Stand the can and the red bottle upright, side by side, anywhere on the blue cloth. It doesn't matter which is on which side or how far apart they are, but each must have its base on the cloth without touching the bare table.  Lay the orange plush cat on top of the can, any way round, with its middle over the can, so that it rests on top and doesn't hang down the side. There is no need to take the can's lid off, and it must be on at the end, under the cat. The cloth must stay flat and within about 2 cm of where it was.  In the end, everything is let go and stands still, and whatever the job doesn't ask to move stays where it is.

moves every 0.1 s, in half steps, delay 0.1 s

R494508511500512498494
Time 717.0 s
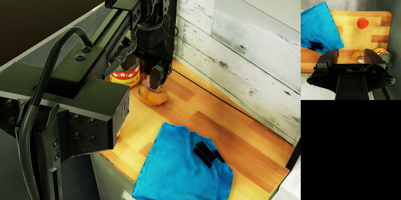C551 R497619361495600495425500566048

R491520523500526500494
R488526529500534500488
R483530534498536498488
R483532536498536498489
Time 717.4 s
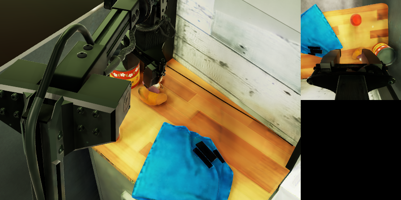C551 R495622364495600496439500579037

R481534537500536498495
R483536534498536498500
R483534534498536498500
R485534536499536496500
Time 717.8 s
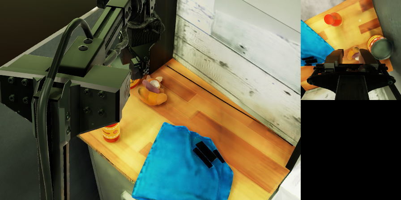C551 R492626371495600497462501593030

R485534534499534496500
R490524521498520498500
R491522516498516498500
R494522520498524498500
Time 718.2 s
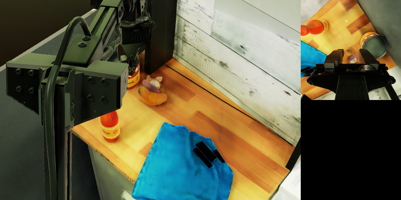C551 R489630377497600498481501598030

R494522518498522498500
R496520511498514498500
R498516509498512498500
R498514511500512498500
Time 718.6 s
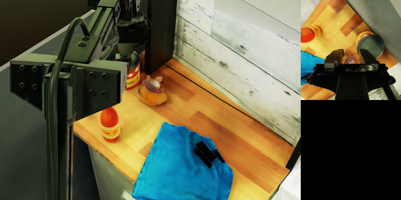C551 R488633380498600498493502600030

R498516511500512498500
R498516511498514498500
R499514513498514498500
R500514508498508500500
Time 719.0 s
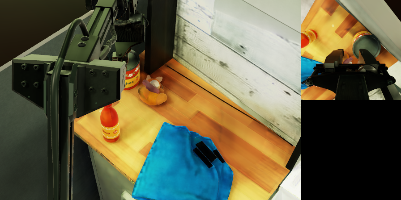C551 R487634383499600499501501600030

R502512500
R503508497
R503506497
R503506497
R503504497
R503504497
R502504500
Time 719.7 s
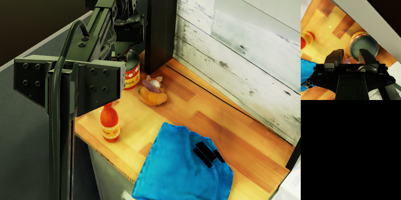C551 R486635384500600499503501600030

hold
hold
hold
hold
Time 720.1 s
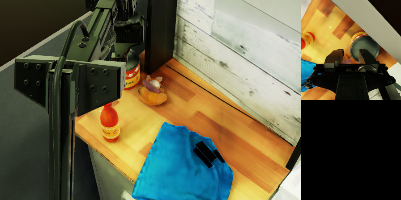C551 R486636384500600499503501600030

R499518496
R499536494498502498500
R499534496
R499530496
R502516498500500498494
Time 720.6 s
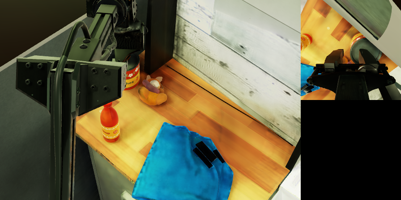C551 R486640384500600499505501600030

R502506500500500500494
R502502500500500500488
R502502500500498500488
R500502500500498500489
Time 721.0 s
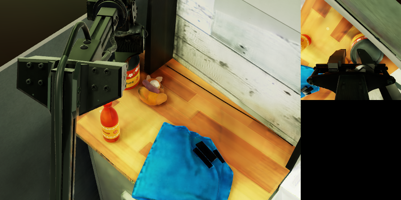C551 R487641383500600499505501600018

R500502500500500500492
R500502500500500500494
R500502500500498500495
R500502500500498500495
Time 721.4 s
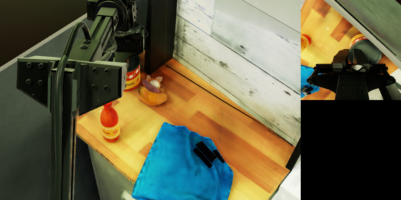C551 R487641384500600499505501600008

R500502500500500500495
R507480496502502500504
R516462490502504500500
R516450490
R511446495504500499500
R508456500
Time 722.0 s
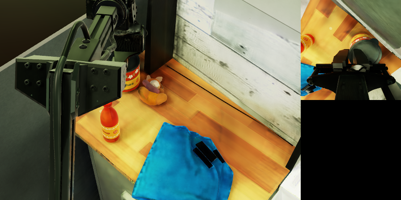C551 R486639382499600497505503600008

R506476501
R506488499
R504488499
R504488499
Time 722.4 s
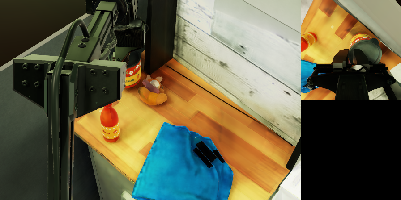C551 R487637382500600498505502600008

R504490499
R502492502
R502496500
hold
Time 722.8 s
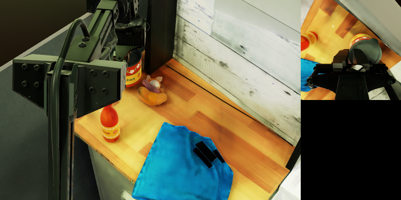C551 R487636382500600498506502600008

hold
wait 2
R502480498
R505460493
R515450466
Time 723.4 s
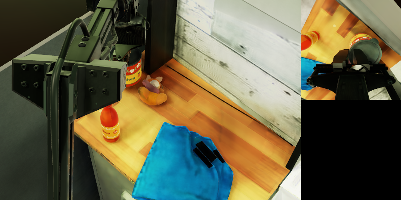C551 R487633381499600497506503600008

R528446441
R536468431
R539496434
R536510433
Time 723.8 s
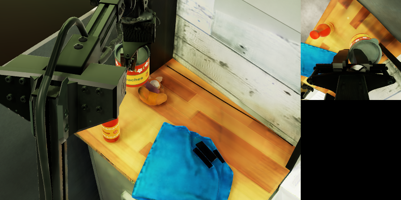C551 R492625370500600498504502600008

R527506455
R525506456
R529514445500500500500
R532516433
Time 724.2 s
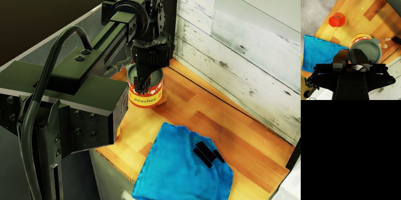C551 R497627360500600498504502600008

R527510455
R525508454
R526514443
R527516439
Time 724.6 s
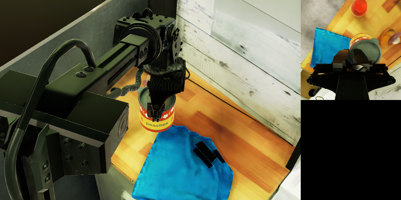C551 R502630349500600497503503600008

R527512453
R519516463
R514520470502504502500
R511520475
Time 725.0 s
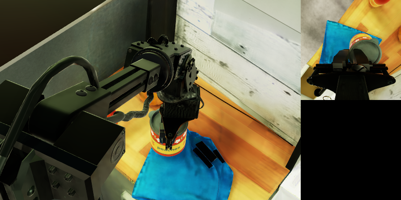C551 R507633340500600497504503600008

R510518479
R505514487502504502500
R503514493
R500516498500502502500
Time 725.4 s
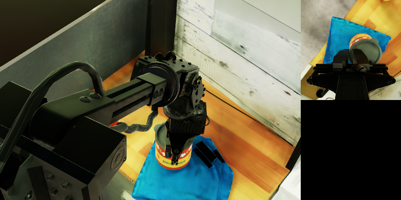C551 R509636336500600498504502600008

R498518498
R496520499
R496520499498502502500
R496514499498502502519
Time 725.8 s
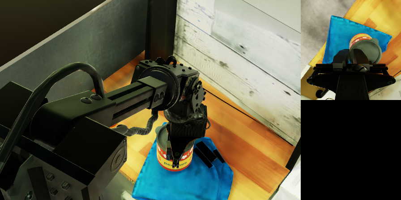C551 R509637336501600499505501600008

R496510501499500504519
R498508500498502502512
R498508500
R496508501
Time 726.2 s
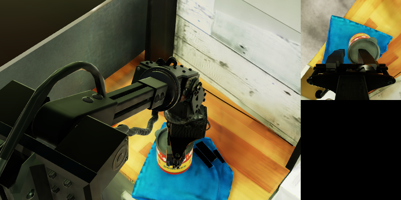C551 R509637336501600499504501600026

R496508499
R498506500
R498504500
hold
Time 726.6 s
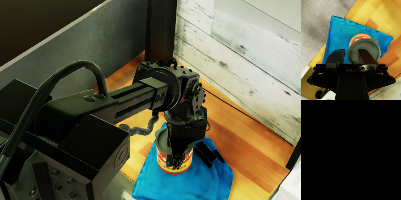C551 R509638336501600498504502600026

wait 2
R501476504502500500500
R502452510
R493458534503496495523
R484470559506492489523
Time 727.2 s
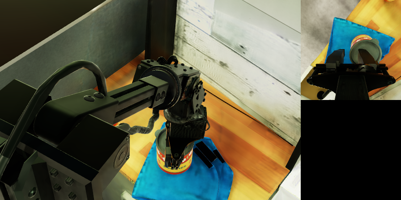C551 R509636336499600497505503600031

R480490566501492487513
R471502572497486486500
R469510572495486487500
R477510544496490493500
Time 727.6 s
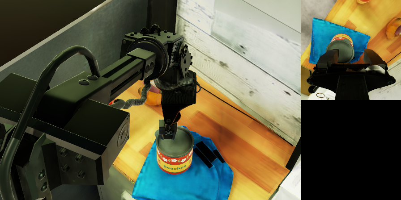C551 R507633350508600502504498600048

R477510544496490493500
R480510558497492488500
R474514569497490486500
R477512544496490491500
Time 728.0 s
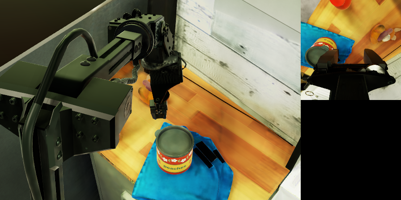C551 R504634361514599502499498600048

R478514540496490493500
R481510543498494490500
R481512543496494491500
R481512535494492493500
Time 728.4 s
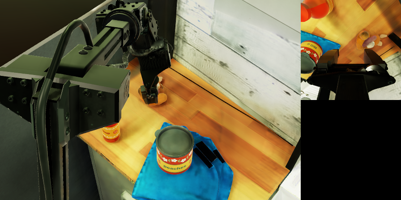C551 R500636370519598502495499600048

R484510530496494493500
R491506516497496495500
R491504514499496494500
R495502513499496494500
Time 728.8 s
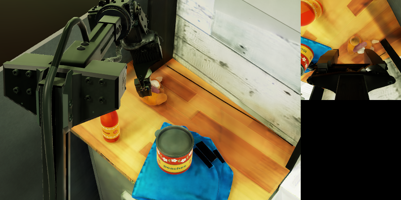C551 R498638375521598502492500600048

R495502513499496494500
R495502513497498495500
R495502513497498495500
R495502513498498492500
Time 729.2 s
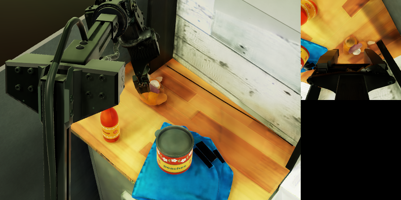C551 R497639377523597502491500600048

R496502509499498494500
R497500503
hold
R500496500
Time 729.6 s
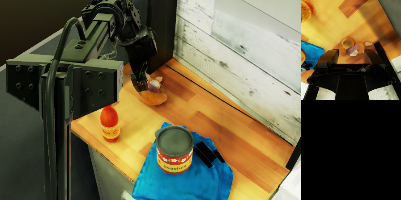C551 R497640379525597502490501600048

R500496500
R500496500
R500496500
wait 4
R511514495500502500500
R519530492500506500500
R519538494
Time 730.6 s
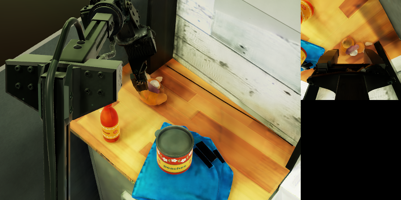C551 R496640379526597501490501600048

R518540496
R514534497
R511526495
R509516496498502500494
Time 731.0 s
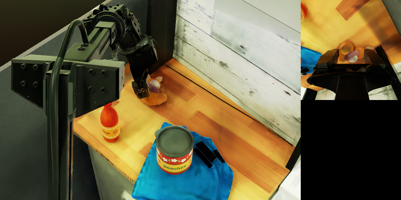C551 R497646379526597501490501600048

R508508498500500500494
R506504499500500500488
R506504499500500500488
R506504499500500500488
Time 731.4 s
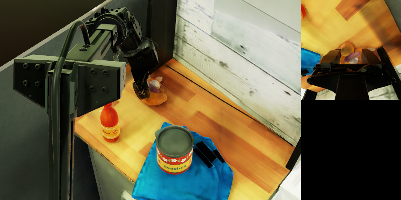C551 R497647379526596501490502600036

R506502499500500500488
R506502499500502500488
R504502499500500500488
R502502500500500500488
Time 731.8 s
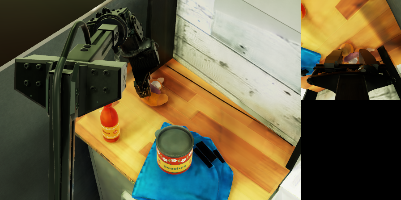C551 R498647379526596501491502600030

R502500500500500500494
R500500500500500500494
R500484500502500500494
R502468498502500500504
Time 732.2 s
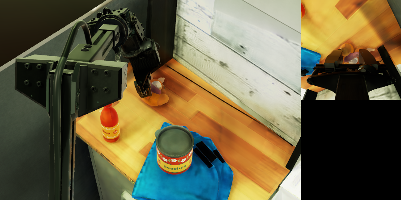C551 R498647379526596501491502600029

R501454494502502502500
R500446492
R501444494
R502452500503500503500
R500472500
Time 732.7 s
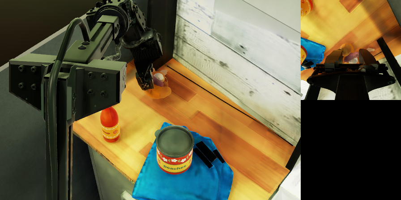C551 R499640378527596501492502600029

R500486498
R496490499
R496492499
R496492499
R496492499
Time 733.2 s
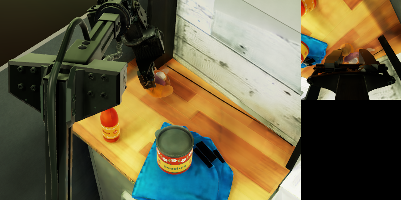C551 R500638377527596501491502600029

R496494501
hold
hold
hold
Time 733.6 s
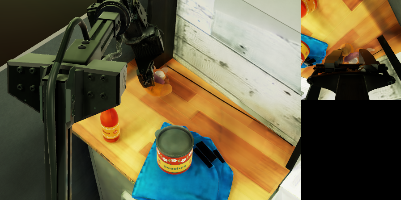C551 R500638377526597501492502600029

hold
R500494484
R503486467
R508464443
R514452425
R517452427
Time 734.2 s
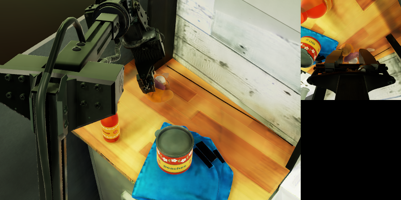C551 R500633369526597499491504600029

R518460433
R514470435
R516482433
R515490437
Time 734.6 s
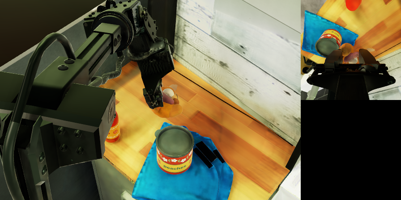C551 R503626355526597500491503600029

R513494446
R510496461
R509506474502502498500
R508516480
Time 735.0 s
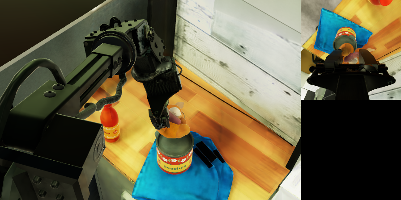C551 R505625345526597500492502600029

R508518480
R506514482500498498500
R506508490
R503510495
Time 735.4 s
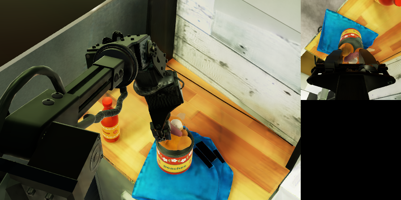C551 R505628342525597500492502600029

R502514500
R502518498
R502518498498500498500
R502516498
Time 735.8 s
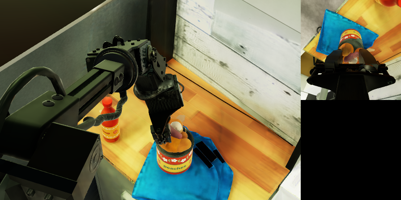C551 R505629342525597501491501600029

R502510500498500498520
R502508500498500498520
R502508500498500498513
R502508500
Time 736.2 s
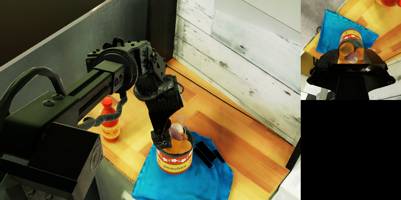C551 R505630341525597501491501600047

R502506500
R502506500
R502504500
hold
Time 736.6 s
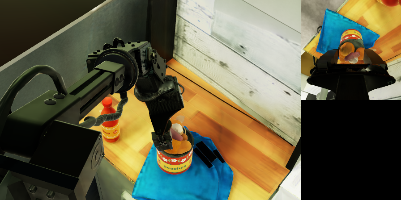C551 R506630341526597500491502600048

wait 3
R493476506504500501500
R486452509506498501500
R473448516503492505494
R460450521502488510494
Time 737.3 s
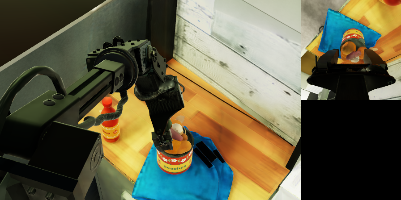C551 R505628341526597499492503600047

R443472531500480516489
R430492538496474521492
R443498529498480517495
R450504525495482515500
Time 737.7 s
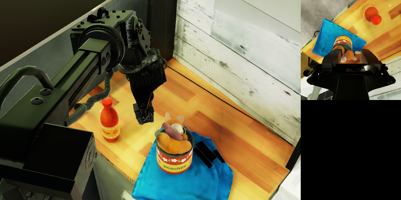C551 R497622347517598503482500598036

R454506522493482516500
R458506522495484513500
R464506514494486511500
R470502513496490509500
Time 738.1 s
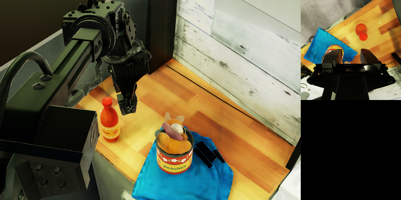C551 R489623351509600502472501596035

R475502509497492507500
R477502507497492507500
R477502507495492507500
R479502507497492507500
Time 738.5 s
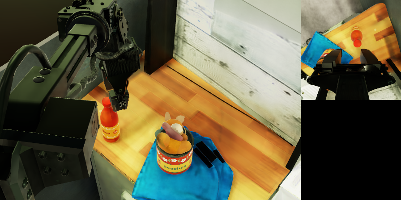C551 R486624353505600501468501595035

R479502507498492509500
R481500506497494507500
R486500503497496505500
R490500500
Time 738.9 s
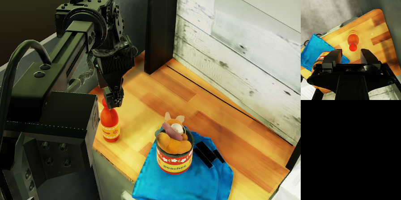C551 R484624355503600500465501594035

R494498499
R494498499
R494498499
R493498497
R496498499
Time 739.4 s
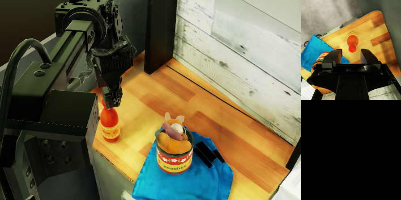C551 R483624355502600499464502593035

hold
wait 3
R498516498
R495534497498496500500
R497540495
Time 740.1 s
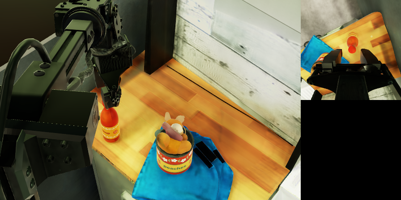C551 R483625355501600499463501593035

R499542496
R500532498
R500524500
R500512500502502500494
